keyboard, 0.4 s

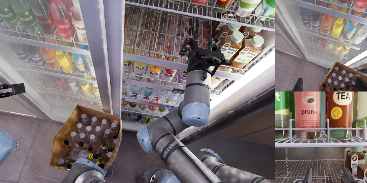R 279 523 457, 21 1 98, 98 0 -21, 54. L -342 555 233, -9 87 48, 98 -1 21, 88. Camera 695, 9 91 40, 100 -9 0

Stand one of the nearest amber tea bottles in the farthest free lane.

R> d21 s9 i1 q1
